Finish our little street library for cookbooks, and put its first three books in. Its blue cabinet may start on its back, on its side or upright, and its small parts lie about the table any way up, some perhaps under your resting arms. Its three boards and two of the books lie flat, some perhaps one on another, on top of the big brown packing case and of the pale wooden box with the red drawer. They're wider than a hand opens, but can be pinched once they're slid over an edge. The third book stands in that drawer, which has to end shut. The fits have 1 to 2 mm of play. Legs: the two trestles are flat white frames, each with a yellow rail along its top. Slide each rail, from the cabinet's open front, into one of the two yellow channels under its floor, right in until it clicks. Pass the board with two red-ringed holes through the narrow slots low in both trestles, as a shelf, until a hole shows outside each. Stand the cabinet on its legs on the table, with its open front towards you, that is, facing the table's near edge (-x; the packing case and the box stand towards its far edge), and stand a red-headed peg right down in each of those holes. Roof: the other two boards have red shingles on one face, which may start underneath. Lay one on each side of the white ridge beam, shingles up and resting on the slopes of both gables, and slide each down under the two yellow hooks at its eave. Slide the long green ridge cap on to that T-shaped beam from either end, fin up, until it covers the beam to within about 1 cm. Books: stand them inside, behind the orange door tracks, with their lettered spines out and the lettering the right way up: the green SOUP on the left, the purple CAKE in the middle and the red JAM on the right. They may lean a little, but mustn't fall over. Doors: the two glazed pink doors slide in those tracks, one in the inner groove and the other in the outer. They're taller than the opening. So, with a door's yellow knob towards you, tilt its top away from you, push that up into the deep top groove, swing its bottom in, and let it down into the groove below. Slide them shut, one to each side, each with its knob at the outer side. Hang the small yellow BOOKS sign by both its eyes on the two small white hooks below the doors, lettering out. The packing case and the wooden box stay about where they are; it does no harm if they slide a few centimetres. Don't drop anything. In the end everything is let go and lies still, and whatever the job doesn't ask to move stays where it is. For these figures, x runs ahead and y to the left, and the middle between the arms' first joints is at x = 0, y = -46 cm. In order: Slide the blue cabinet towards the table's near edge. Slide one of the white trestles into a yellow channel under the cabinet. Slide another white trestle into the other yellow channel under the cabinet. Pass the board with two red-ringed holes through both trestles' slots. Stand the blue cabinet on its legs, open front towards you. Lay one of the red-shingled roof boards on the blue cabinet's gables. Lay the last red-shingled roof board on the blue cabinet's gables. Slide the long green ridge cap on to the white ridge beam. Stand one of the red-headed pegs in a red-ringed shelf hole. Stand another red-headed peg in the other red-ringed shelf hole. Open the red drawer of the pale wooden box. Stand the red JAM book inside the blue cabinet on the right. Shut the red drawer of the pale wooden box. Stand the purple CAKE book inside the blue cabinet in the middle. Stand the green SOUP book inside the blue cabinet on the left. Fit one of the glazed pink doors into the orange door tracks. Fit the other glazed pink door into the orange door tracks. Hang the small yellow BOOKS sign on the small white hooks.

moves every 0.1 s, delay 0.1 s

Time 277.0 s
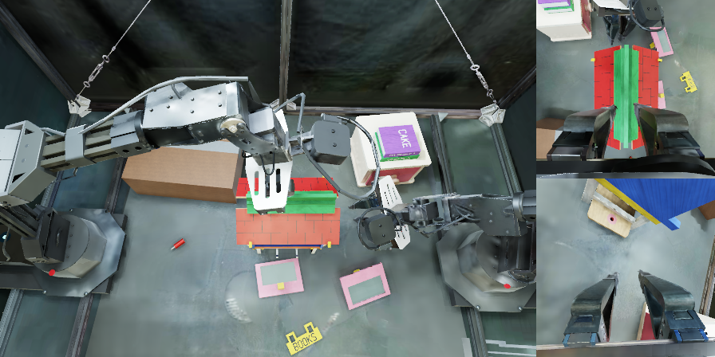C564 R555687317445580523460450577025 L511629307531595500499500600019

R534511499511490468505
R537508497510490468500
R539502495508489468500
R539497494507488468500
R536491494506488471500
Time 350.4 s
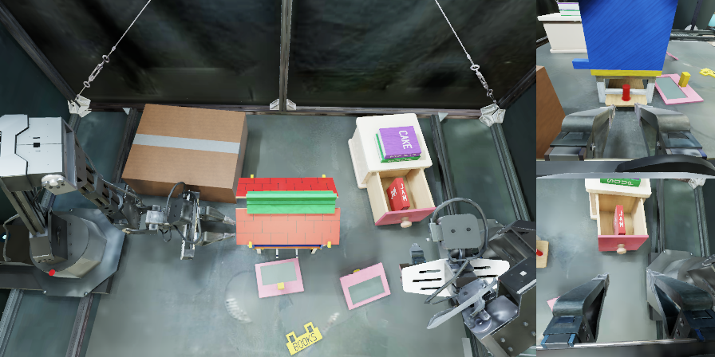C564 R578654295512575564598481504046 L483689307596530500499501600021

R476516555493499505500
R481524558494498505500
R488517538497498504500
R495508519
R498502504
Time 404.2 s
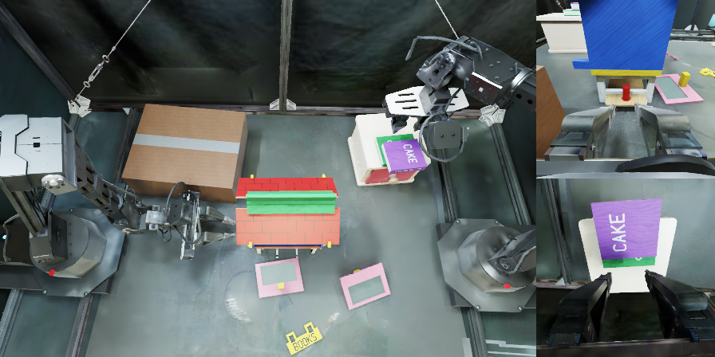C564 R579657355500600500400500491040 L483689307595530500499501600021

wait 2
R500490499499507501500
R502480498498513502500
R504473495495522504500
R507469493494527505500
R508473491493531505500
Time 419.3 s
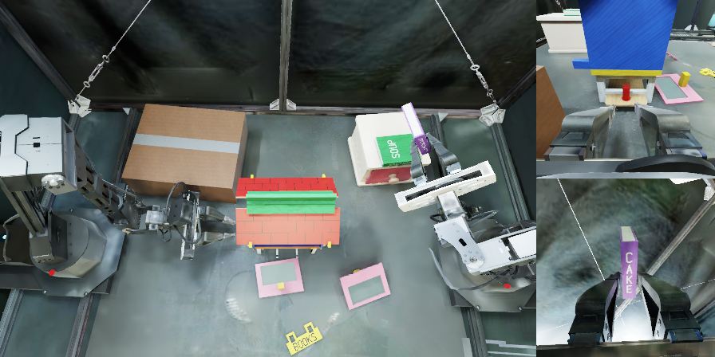C564 R573627334484506598412544483018 L483689307595530500499501600022

R488460487490499540490
R487462486489499540490
R487464485489499540490
R486465483489500541490
R484467482488500540490
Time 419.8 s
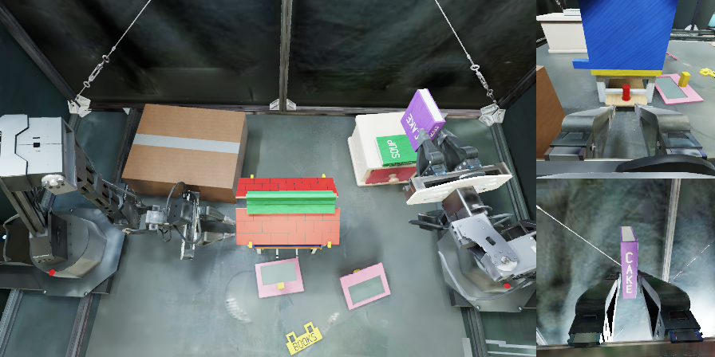C564 R570614329480510598403483482018 L483689307595530500499501600022

R482469480488500540490
R480472478488500540490
R477476475487501539490
R475477473487501539490
R474480470486502539490
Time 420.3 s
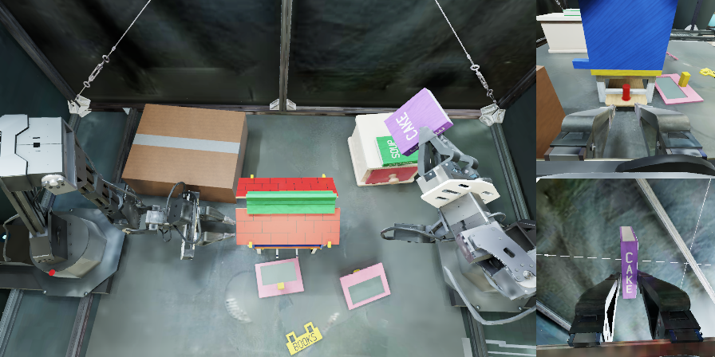C564 R563606322476513596425434491018 L483689307595530500499501600022

R472483467486502539490
R470488463486503539490
R469490460486503540490
R467495456486504540490
R467499454486504539490
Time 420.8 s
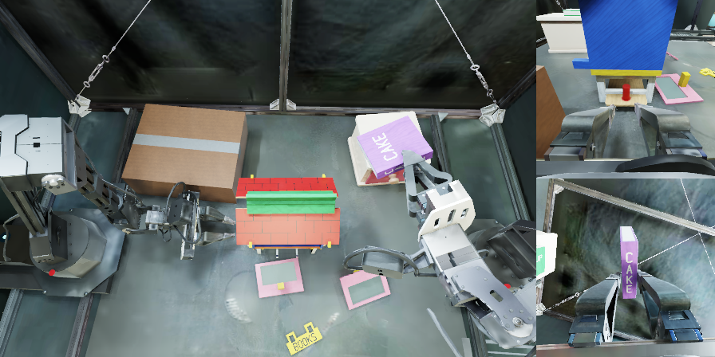C564 R550604307473517595480403512018 L483689307595530500499501600022

R466506451487505539490
R466510448487506540490
R466518445488506540490
R467523443488506540490
R469531443489507540490
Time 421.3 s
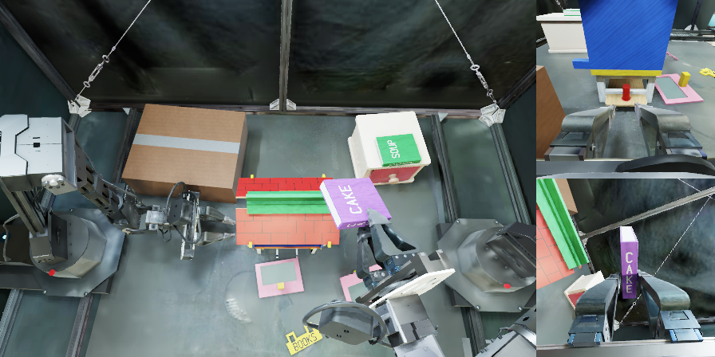C564 R536614286474516595538411526018 L483689307595530500499501600022

R470536443490507540490
R473543447491508539490
R475548451492508538490
R478553459494508537490
R479557464495508537490
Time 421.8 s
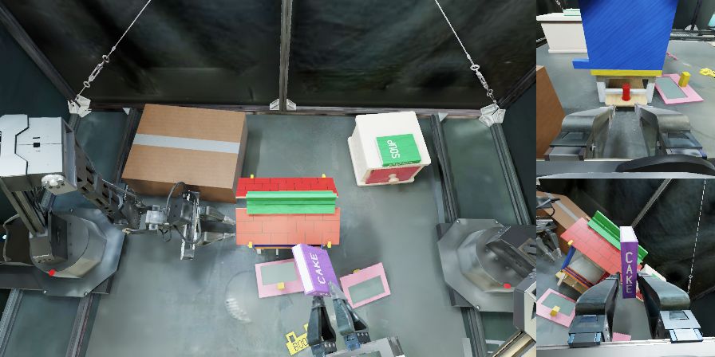C564 R524638266479510597582449524018 L483689307595530500499501600022

R482557476497509535490
R483556485498509532490
R485547500499510527490
R484540513500511523490
R484527521499511518490
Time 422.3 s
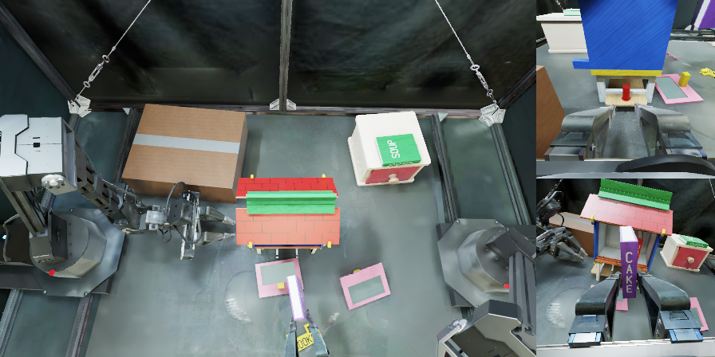C564 R518666263489502599599487511018 L483689307595530500499501600022

R485519523499510514490
R489506516499507510490
R492498509498504507490
R495490502498501506490
R497486498498500506490
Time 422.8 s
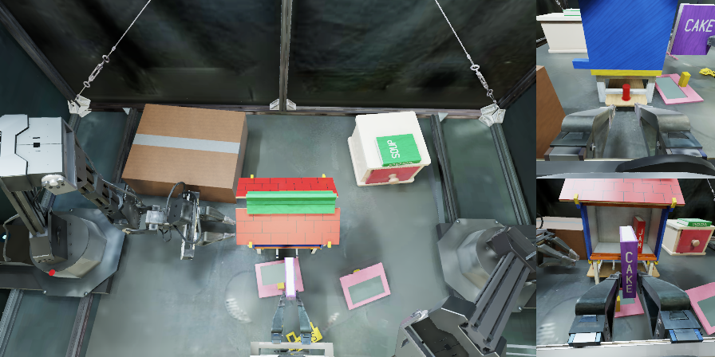C564 R515673271500500600600494500017 L483689307595530500499501600022

R497486498498500506490
R496485498498500506490
R496486497498499505490
R497486497498499505490
R497486497498499505490
R496486497498499505490
R496486497498499505490
R496486498498499505490
R496486498498499505490
R496486497498499505490
R496485497498499505490
R497485497498499505490
R497485497498499505490
R496485497498500505490
R496485497498500505490
R496486497498499505490
R496486497498499505490
R496486497498499505490
R496486497498499505490
R496486497498499505490
R496486497498499505490
R496486497498499505490
R496487498498499505490
R497489498498500504490
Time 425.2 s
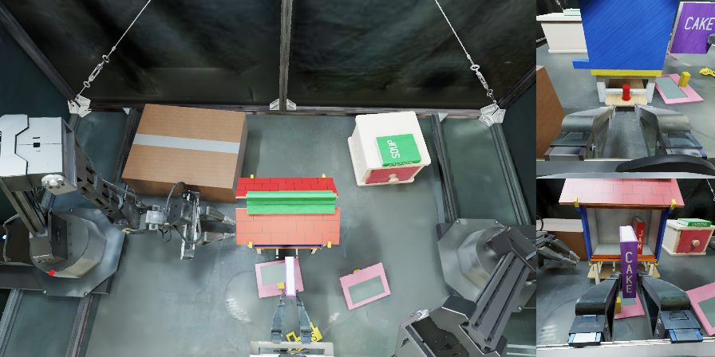C564 R515672271500500600600497500017 L483689307595530500499501600022

R498493498498500503490
R498495498
R498495498
R499495499
R499495499
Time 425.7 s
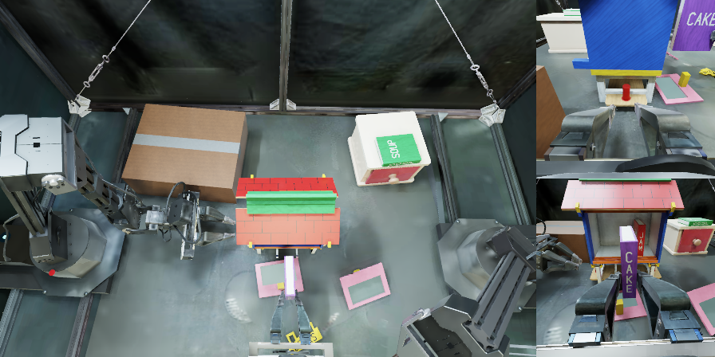C564 R514671271500501600600498500017 L483689307595530500499501600022

R499496499
R499496499
R499496499
R499495504
R499495510
R500498509
R501500511
R501500511
R501500510501501500490
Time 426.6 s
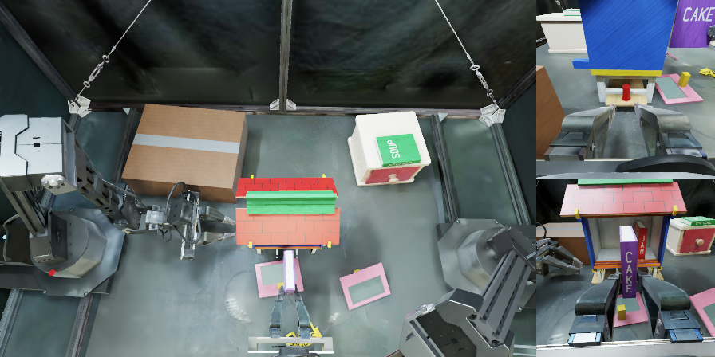C564 R514669274499502600600500501017 L483689307595530500499501600022

R501500507
R501500508
R501500509
R501499510
R501499509
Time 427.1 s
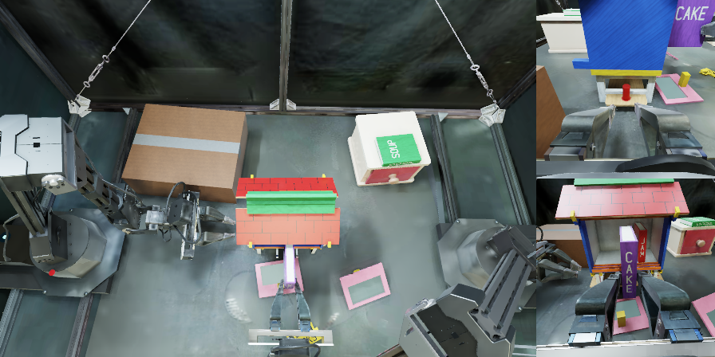C564 R514669277500502600600501500017 L483689307595530500499501600022

R501499506
R500500503
R500501502
hold
hold
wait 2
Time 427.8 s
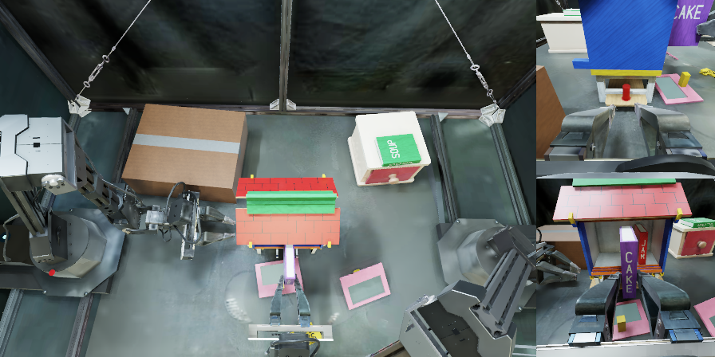C564 R514669278500501600600501500017 L483689307595530500499501600022

hold
hold
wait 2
R500500503
R500500506
R500500507
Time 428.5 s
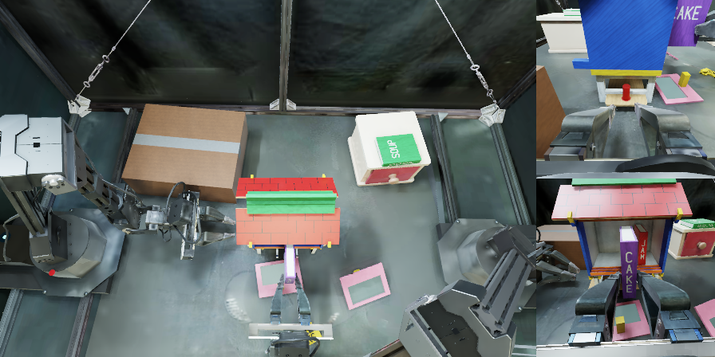C564 R514669279500501600600500500017 L483689307595530500499501600022

R499499507
R499500508
R499499506
R500500507
R500500507
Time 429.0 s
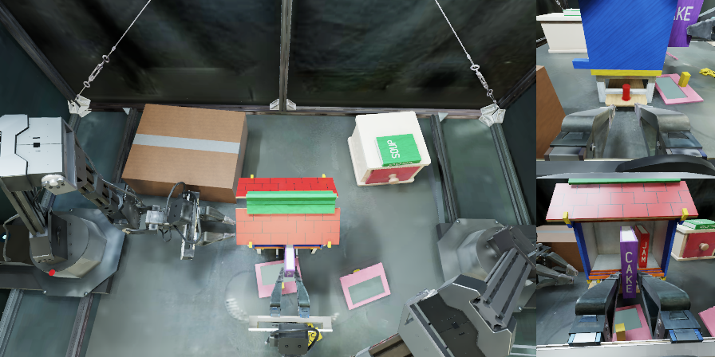C564 R514669283500501600600500500017 L483689307595530500499501600022

R500499507
R499500507
R499500507
R500500506
R500499507
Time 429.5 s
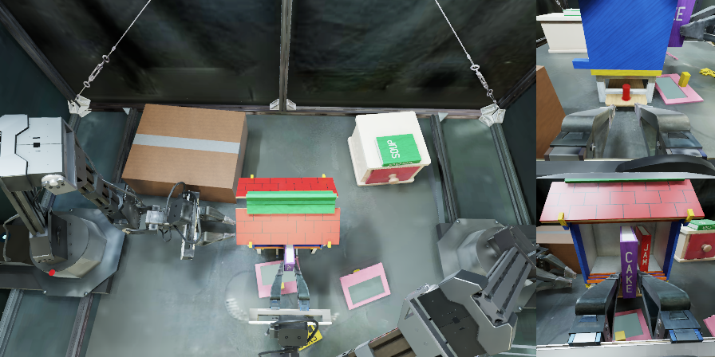C564 R514669286500501600600500500017 L483689307595530500499501600022

R500499508
R500500507
R499500507
R499500507
R500500506
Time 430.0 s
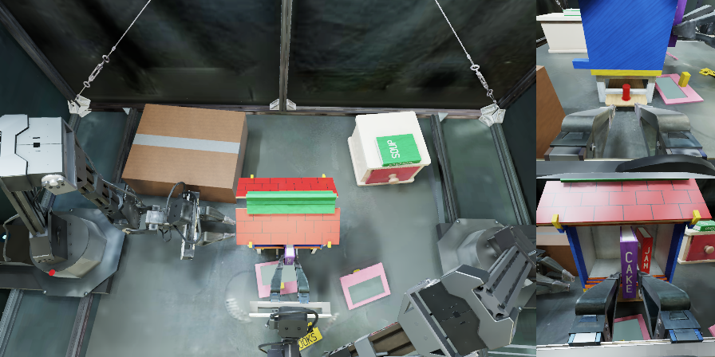C564 R514669289500501600600500500017 L483689307595530500499501600022

R500500507
R500500507
R499500507
R499499507
R500499508
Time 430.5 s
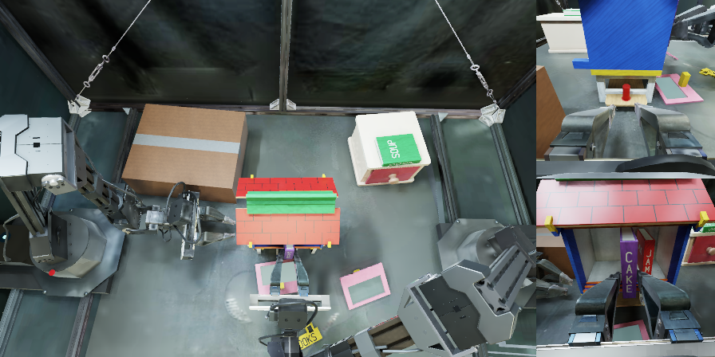C564 R514669292500501600600500500017 L483689307595530500499501600022

R500499507
R500500507
R499500507
R500500507
R500500507
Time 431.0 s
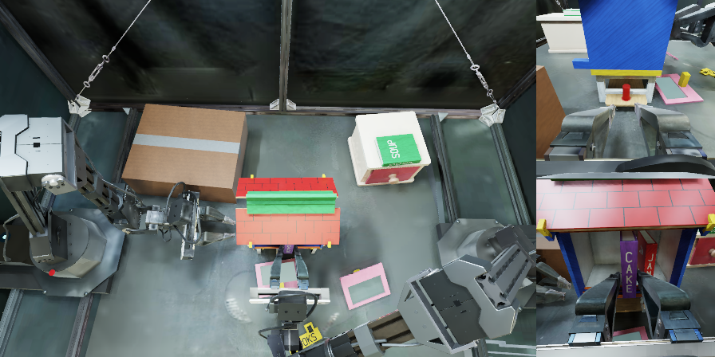C564 R514669295500501600600500500017 L483689307595530500499501600022

R500500508
R499500507
R500500507
R500500508
R500500507
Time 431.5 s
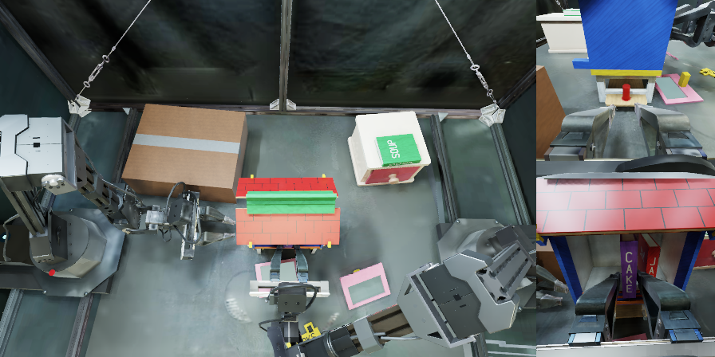C564 R514669298500501600600500500017 L483689307595530500499501600022

R500500507
R500500508
R499500507
R499500507
R500500507
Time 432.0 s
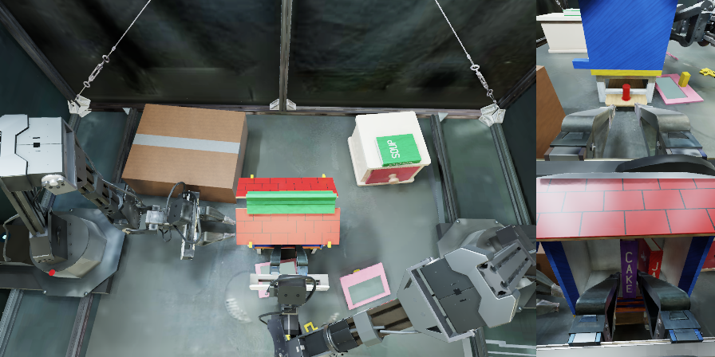C564 R514669301500501600600500500017 L483689307595530500499501600022

R500500507
R500500507
R500500508
R500500507
R500500504
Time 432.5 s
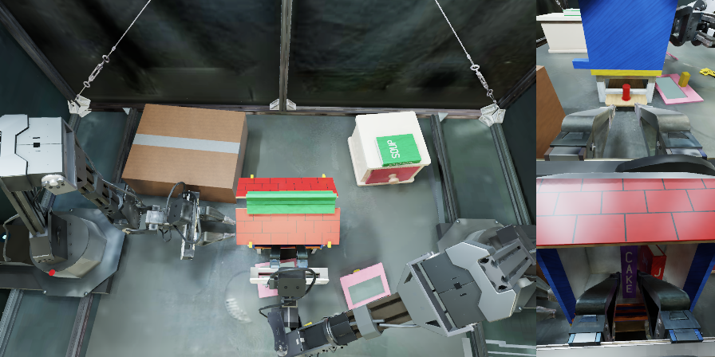C564 R514669305500501600600500500017 L483689307595530500499501600022

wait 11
R500502500
R500504500
R500506500
R500508500
R500511501
